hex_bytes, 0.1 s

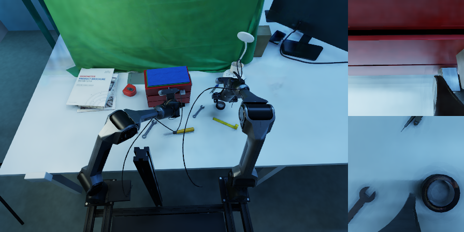R 268 854 644, -2 94 33, 100 0 3, 72. L -20 865 625, -9 74 67, 99 0 14, 16. Camera 914, 0 84 54, 100 0 0

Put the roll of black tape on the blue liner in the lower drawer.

7E38158508028078074827B080A7BB800800800E84
